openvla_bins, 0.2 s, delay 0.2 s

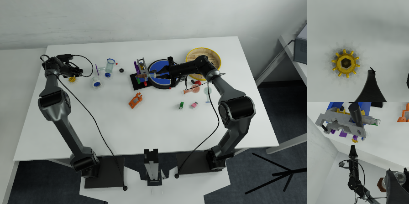R 27 -131 868, -83 12 55, 8 99 -9, 14. L -457 -163 1048, 8 6 100, 100 -6 -7, 42. Camera 924, -1 -46 -89

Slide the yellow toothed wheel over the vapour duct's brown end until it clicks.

128 128 128 128 128 128 0 121 129 129 127 124 124 109
